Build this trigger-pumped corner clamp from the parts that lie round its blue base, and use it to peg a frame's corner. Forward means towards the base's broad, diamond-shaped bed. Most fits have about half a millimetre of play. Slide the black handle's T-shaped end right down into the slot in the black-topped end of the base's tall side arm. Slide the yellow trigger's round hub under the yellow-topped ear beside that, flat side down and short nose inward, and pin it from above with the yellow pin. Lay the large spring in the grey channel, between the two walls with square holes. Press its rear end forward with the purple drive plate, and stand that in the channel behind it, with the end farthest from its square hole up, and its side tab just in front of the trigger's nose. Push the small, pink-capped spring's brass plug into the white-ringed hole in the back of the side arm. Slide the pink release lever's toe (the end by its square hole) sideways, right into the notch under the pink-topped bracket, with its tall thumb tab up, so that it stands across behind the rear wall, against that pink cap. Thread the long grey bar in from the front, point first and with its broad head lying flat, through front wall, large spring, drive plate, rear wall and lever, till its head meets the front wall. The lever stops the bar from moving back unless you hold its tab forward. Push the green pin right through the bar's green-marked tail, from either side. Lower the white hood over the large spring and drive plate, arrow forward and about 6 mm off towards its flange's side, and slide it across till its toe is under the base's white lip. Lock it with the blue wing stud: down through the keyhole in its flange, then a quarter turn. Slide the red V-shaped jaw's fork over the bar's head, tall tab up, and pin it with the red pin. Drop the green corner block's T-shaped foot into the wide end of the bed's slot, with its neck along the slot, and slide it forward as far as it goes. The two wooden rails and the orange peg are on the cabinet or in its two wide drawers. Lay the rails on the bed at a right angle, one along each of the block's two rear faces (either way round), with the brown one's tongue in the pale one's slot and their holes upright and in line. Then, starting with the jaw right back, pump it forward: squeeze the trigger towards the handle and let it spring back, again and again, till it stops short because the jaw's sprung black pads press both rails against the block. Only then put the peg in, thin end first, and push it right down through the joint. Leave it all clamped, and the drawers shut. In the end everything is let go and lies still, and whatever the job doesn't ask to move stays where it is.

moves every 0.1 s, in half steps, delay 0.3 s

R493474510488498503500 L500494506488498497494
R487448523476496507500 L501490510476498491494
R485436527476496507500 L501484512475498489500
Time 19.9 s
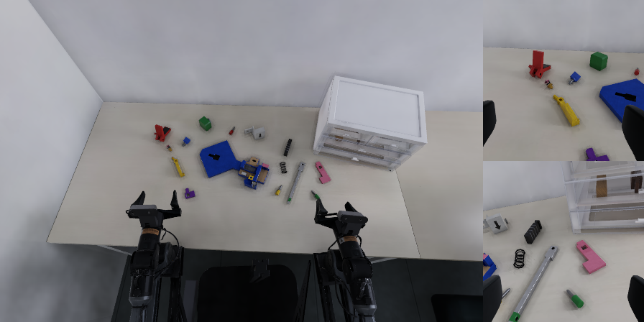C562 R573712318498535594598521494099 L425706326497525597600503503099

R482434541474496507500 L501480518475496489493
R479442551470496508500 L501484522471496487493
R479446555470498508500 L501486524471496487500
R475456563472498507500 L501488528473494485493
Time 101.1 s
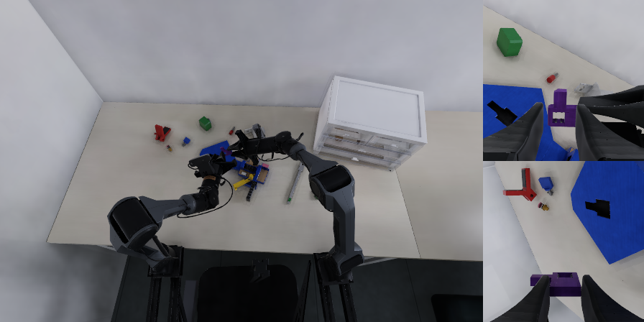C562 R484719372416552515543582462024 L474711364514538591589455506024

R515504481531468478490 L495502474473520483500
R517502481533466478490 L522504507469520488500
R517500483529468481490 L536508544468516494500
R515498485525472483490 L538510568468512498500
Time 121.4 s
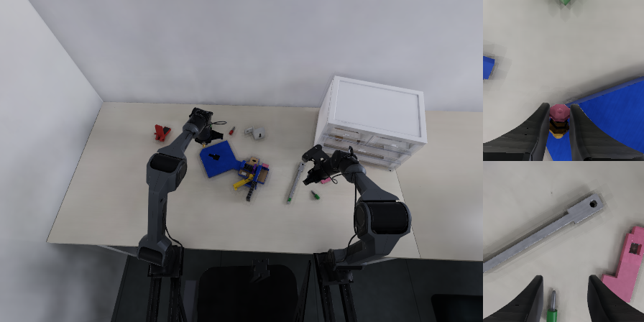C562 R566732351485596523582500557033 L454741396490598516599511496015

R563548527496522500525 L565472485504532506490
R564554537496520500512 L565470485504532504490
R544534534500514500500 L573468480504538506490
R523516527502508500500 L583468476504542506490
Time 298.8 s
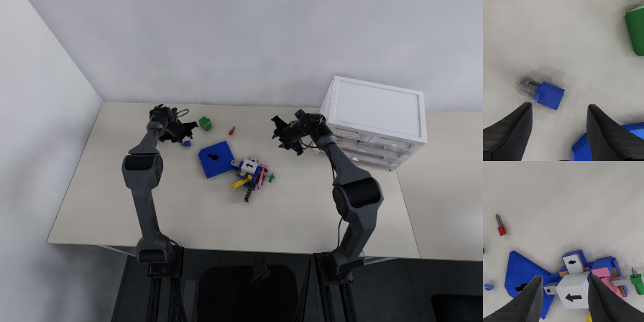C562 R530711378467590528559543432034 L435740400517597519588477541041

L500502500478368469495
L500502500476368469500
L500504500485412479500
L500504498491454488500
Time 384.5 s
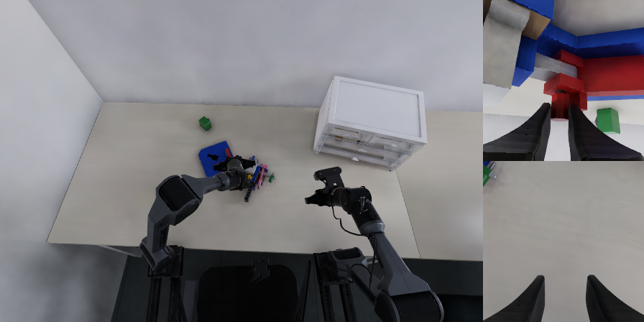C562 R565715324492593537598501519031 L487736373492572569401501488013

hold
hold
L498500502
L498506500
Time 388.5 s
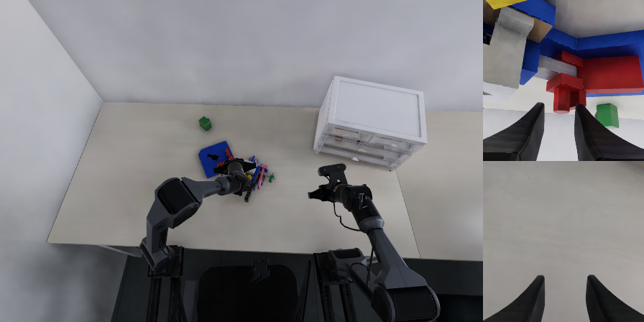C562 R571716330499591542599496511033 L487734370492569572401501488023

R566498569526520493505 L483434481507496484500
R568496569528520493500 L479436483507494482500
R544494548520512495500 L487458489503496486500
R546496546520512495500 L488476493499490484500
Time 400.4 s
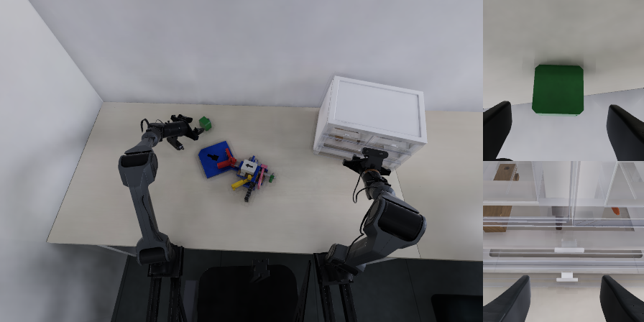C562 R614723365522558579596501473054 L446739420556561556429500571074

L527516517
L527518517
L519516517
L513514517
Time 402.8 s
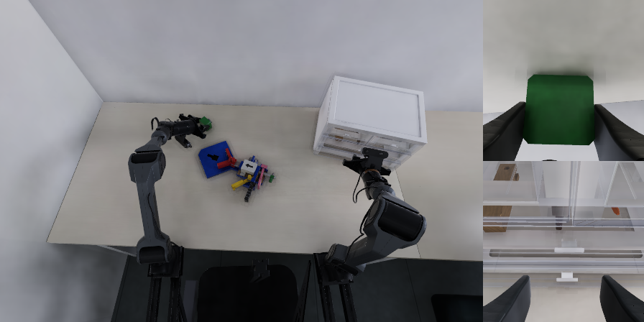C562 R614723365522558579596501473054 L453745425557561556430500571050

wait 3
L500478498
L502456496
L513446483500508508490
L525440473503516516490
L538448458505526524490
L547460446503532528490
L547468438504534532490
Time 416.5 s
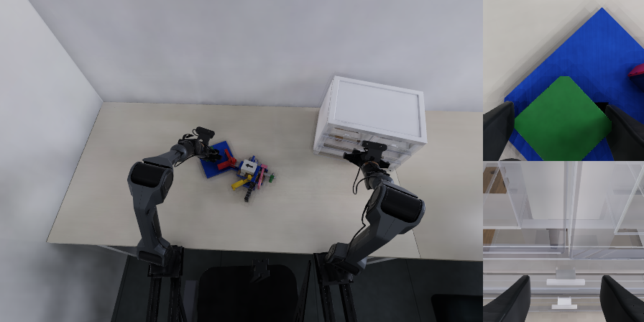C562 R617727374522558578596501473054 L460746385518591538592499460069

L492500502
R500500500502500498466 L492500502
R500500500500500498466 L492500502
R500502500500500500480 L492500502
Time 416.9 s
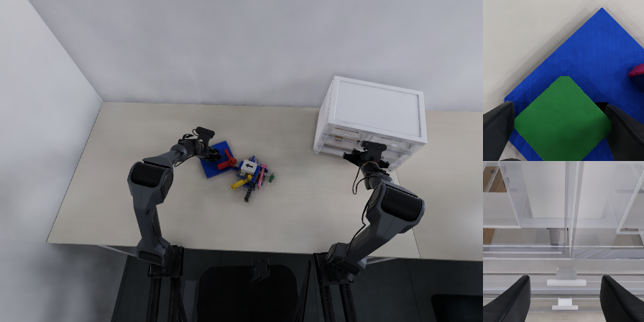C562 R617727375522558578596501473054 L460746385518591538592499460069

R498502498500500500491 L492500502
R498502498500500500491 L492500502
R498502498500500500491 L494500502
L492500502
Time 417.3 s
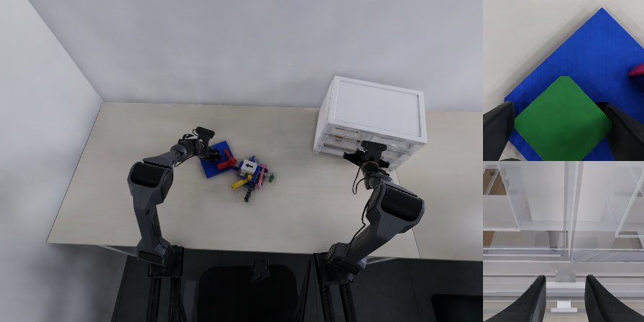C562 R617727375522557579596500473029 L460746385518591538592499460069

L492500502
L494500502
L492500502
L492500502
L492500502
L492500502
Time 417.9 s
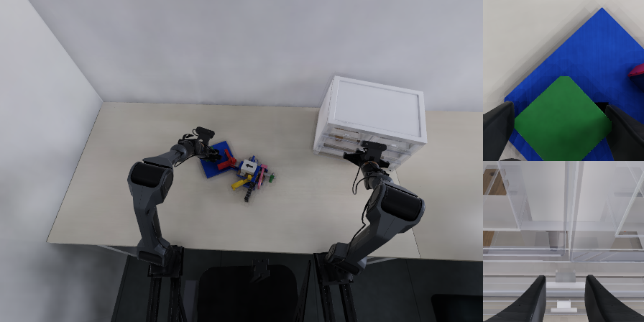C562 R617727375522557579596500473029 L460746385518591538592499460069

L494500502
R495502486 L492500502
R493502472 L492500502
R490504462 L494500502
R490502458 L492500502
R487504449496500502490 L492500502
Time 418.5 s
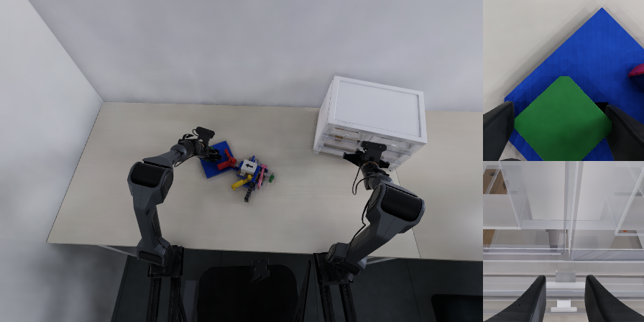C562 R617727374522557579596500473029 L460746385518591538592499460069

R485504439494500502490 L492500502
R480504429490500503490 L492500502
R478506423488500505490 L492500502
R478506419488502505490 L494500502
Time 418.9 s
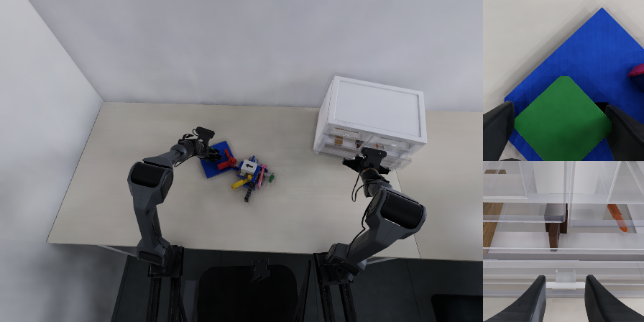C562 R615727367522557579596500473029 L460746385518591538592499460069

R478506419488502505490 L492500502
R478506417488502505490 L492500502
R480506419488502505490 L494500502
R487506443490502505490 L492500502
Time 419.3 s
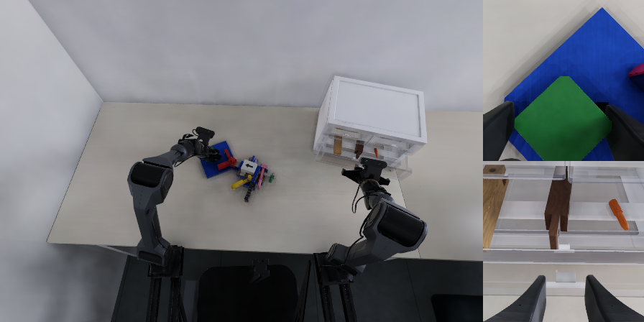C562 R612727355521560577596500473029 L460746385518591538592499460069

R487506451490502503490 L492500502
R487506451492502502490 L492500502
R487506449492502502490 L492500502
R492506460492502502490 L494500502
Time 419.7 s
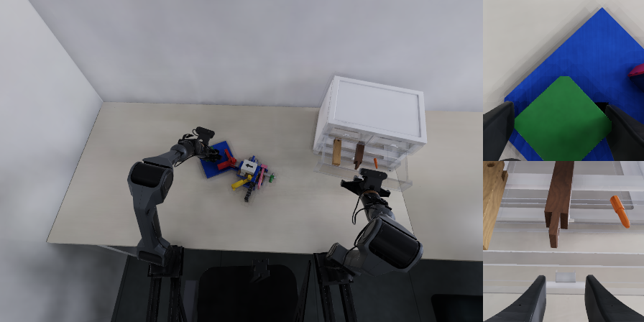C562 R609727345520563575596500474029 L460746385518591538592499460069

R494506468494504502490 L492500502
R494506470494504502490 L492500502
R494506470494502502490 L494500502
R497506472494504502490 L492500502
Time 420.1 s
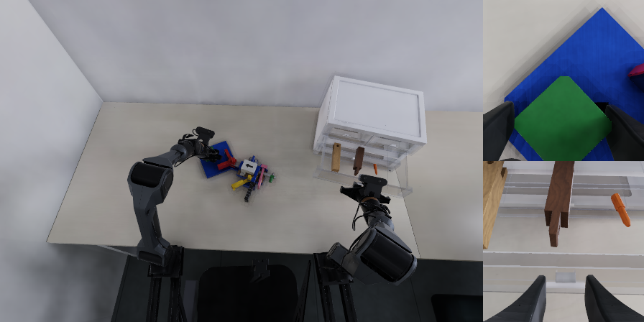C562 R607727338520566573596500474029 L460746385518591538592499460069

R497504474494504502490 L492500502
R497504474494502502490 L492500502
R499504474494504502490 L492500502
R499504480 L492500502
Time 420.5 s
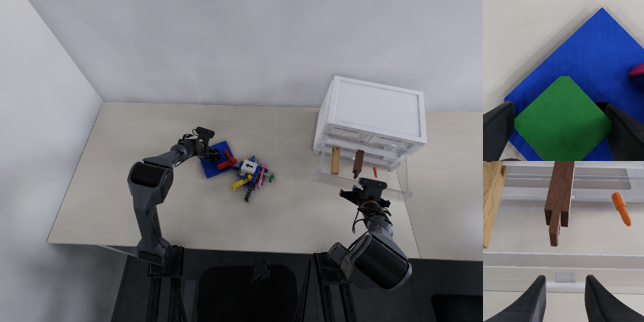C562 R606727335519567572596500474029 L460746385518591538592499460069

R499504488 L494500502
R502504492 L492500502
R502504492 L492500502
R504504492 L492500502
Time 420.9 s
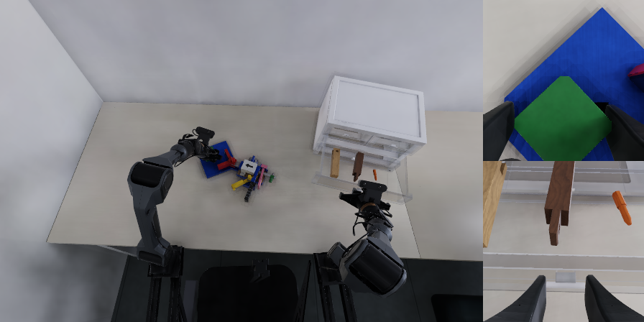C562 R605727332519568571597500474029 L460746385518591538592499460069

R504504492 L492500502
R502504494 L492500502
R502504494 L492500502
R502504496 L492500502
R502504496 L492500502
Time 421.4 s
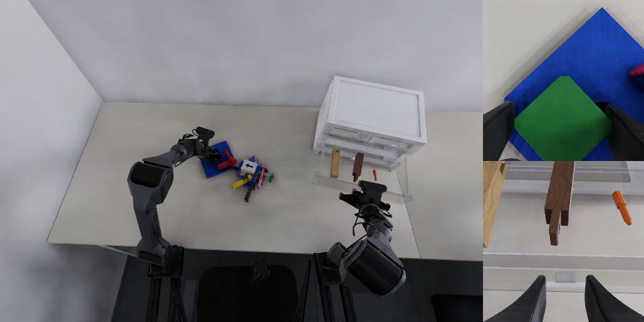C562 R605727332519568571596500474029 L460746385518591538592499460069

R502504496 L492500502
R502504496 L492500502
R502502498 L492500502
R502504498 L492500502
R502502498 L492500502
L494500502
R502502498500500500514 L492500502
R500502500500500500514 L492500502
R502500500500498500509 L492500502
R504492508 L492500502
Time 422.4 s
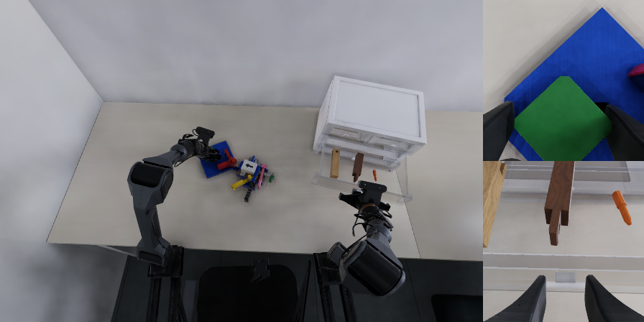C562 R605727332519568571596500474029 L460746385518591538592499460069

R505490510 L492500502
R503490510504496496500 L494500502
R503488510504496496500 L492500502
R500492508 L494500502
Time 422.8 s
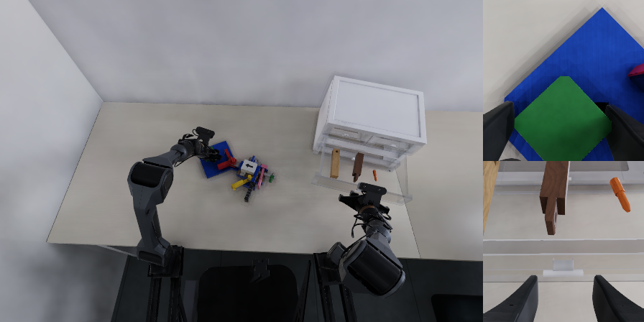C562 R605729330520570569596502471042 L460746385518591538592499460069

R500494506 L494500502
R500496504 L492500502
L492500502
L492500502
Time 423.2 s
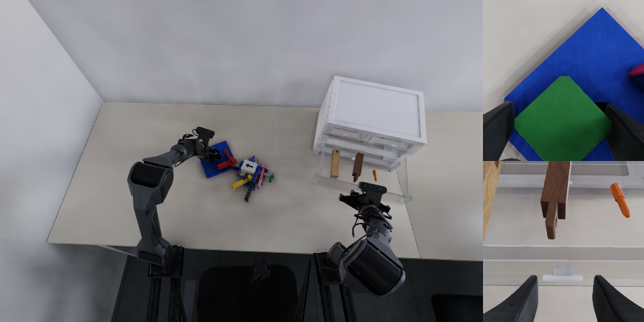C562 R605728331520569569596500473042 L460746385518591538592499460069

L494500502
L492500502
R499486488506502494500 L496486494
R497470476509504486500 L501472484
R499448472519506473500 L511454483500500496500
R497438472522508467500 L521440483498500492500
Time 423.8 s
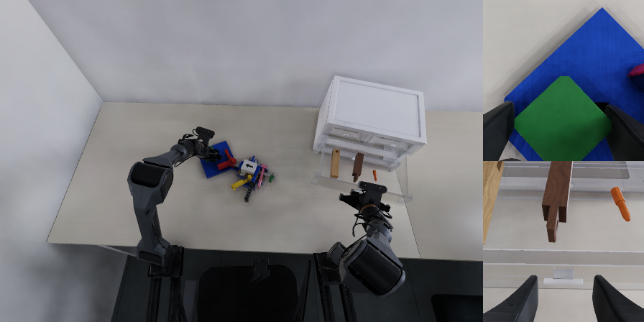C562 R605727331520568570596500473042 L460746385518591538592499460069

R500436468524512465500 L556432493495498482500
R504436466526514465500 L590426503493498472500
R511450471519516473500 L608430501490498468500
R515460477513516481500 L614436492490502468500
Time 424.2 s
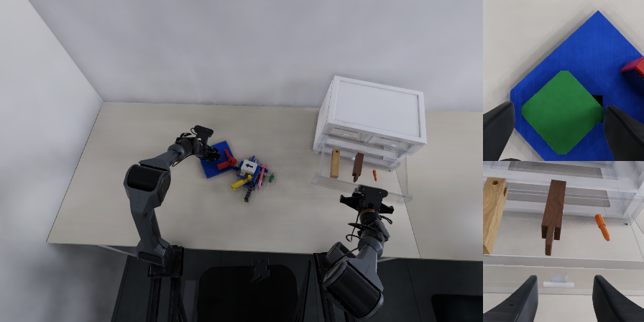C562 R605719329528558576595491471042 L459742383518591538592498460070

R517470483507514488500 L603448485489504473500
R528476491502516494500 L603456485489506473500
R536474500498518496500 L605458485487508473500
R540472504496518498500 L603464485487508475500
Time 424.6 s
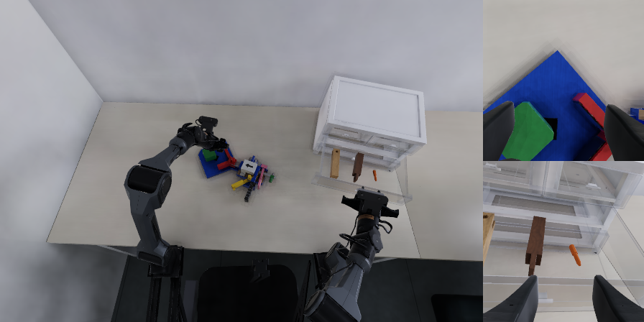C562 R606707325543539581590479462042 L471730387531588536592483464069

R547484514488518505500 L605466485487510475495
R549496522481518511500 L609466486487510475495
R547502524479518513500 L607468487487510475500
R533516528477514517500 L609468482485512475493
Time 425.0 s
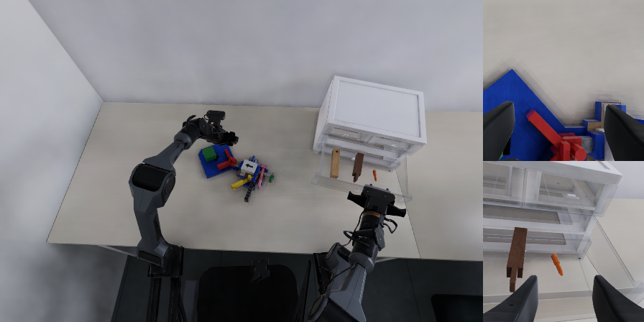C562 R612702326550538578586478455042 L484723388543585532588469463068

R524528531475510521500 L611468480485514473494
R516534531473506521500 L609470478485514475500
R504538532473500523500 L611466470485516475493
R492542534473496525500 L612464466485520473493
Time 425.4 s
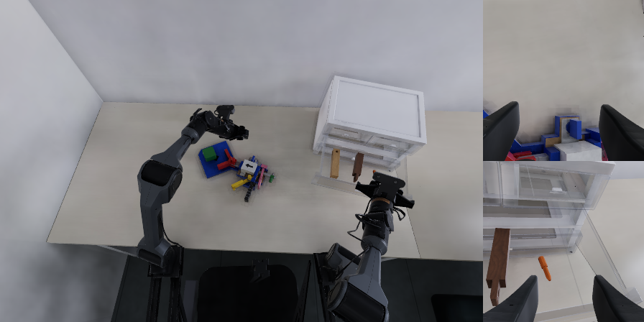C562 R618702331552550569585479451042 L497719390554580526582456463060

R484544535473494525500 L608464462485520475500
R474546541473492527505 L580474464489516483500
R468546540475490525505 L554484465492510490500
R466542536477490523500 L537492470494508494500
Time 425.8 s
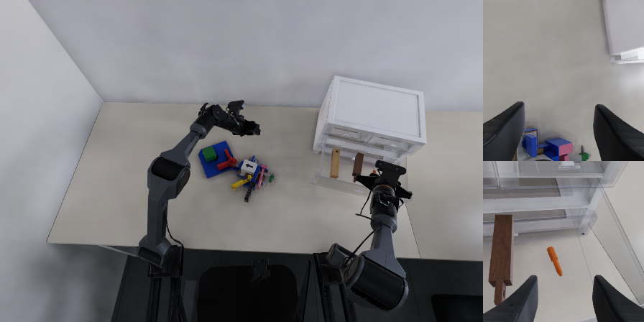C562 R619709338544567560587485453042 L510714390566573518573444461053

R467534528481492521500 L531494472496506496500
R471528521485492517500 L531494472496506496500
R475522515489492515500 L529494475496506498500
R477518513491494512500 L525494477496506498500
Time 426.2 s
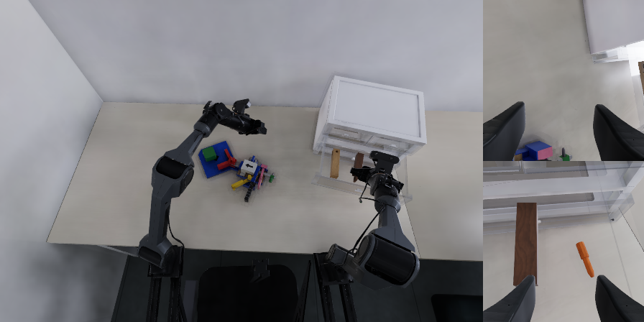C562 R615715344533578554590491458046 L515712390570570514569440460052

R480514509492494508500 L515496483
R482512507492494508500 L508498494
R482512507492494506500
R482512507492496508500
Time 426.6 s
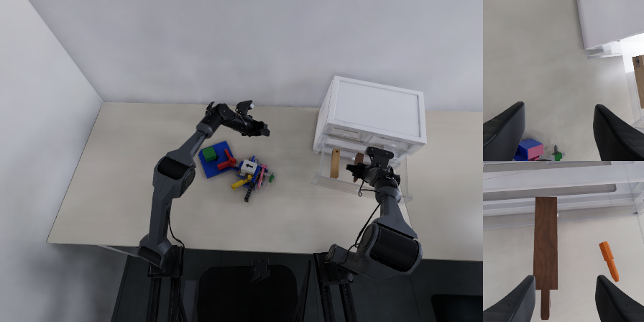C562 R611719349524583550592497462046 L518712387571570511568438460052

R482512507492496508500
R488508501494496506500
R490506499
R494504496
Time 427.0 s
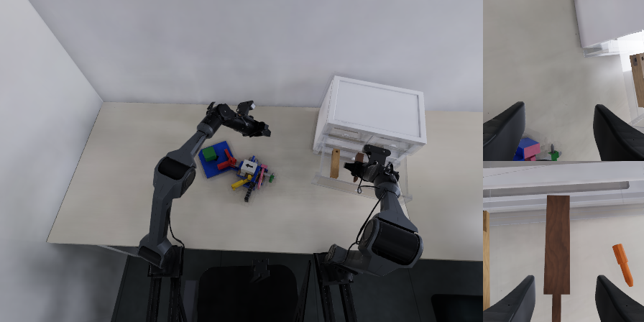C562 R609720351520586548593499464046 L519711386571570511567438460052

R496502494
R496502494
R496502496
R496502496
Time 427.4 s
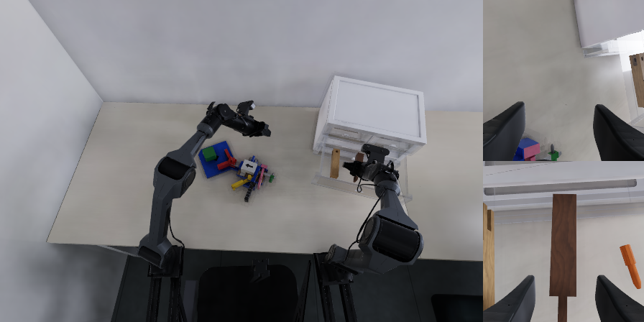C562 R608721351517586548594500465046 L519711386571570511567438460052

hold
hold
hold
hold
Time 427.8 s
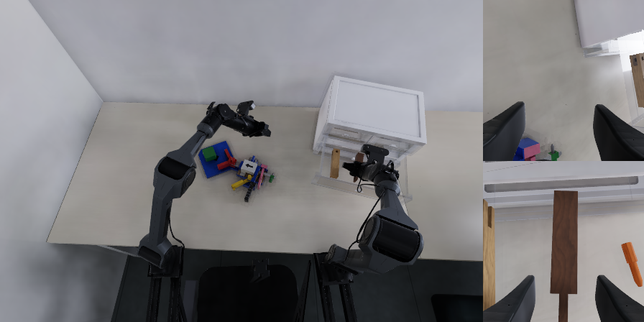C562 R608721351517587547594500465046 L519712386571570511567438460052

R500514504500502498500
R500524508
R503528510
R505530510
R504528508
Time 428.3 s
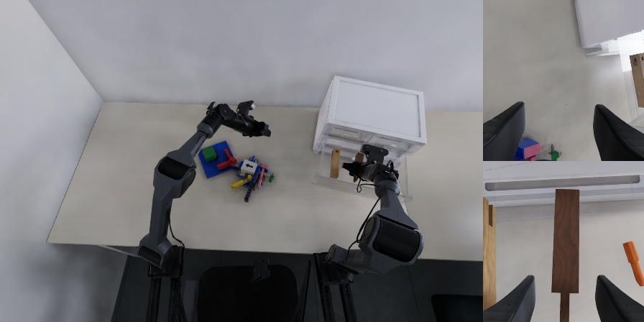C562 R608722351517587546594500466046 L519711386571570511567438460052

R504526508
R504518504
R504518504
R504518506
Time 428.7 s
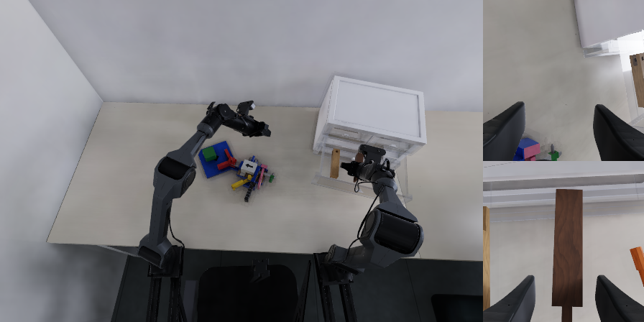C562 R608726353517587546594500465046 L519711386571570511567438460052

R504522506
R502520506
R502514504
R500510502
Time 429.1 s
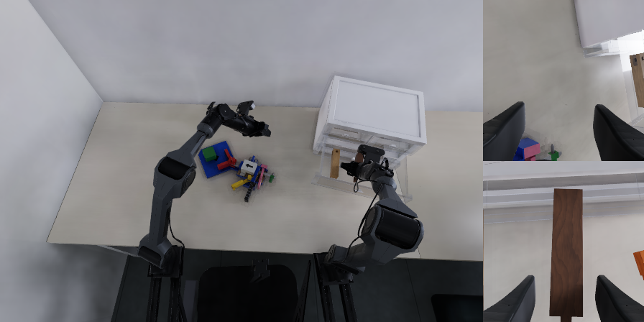C562 R609728354517587546594500465046 L519712386571570511567438460052

R500506500
R500506500
R500506500
R500506500
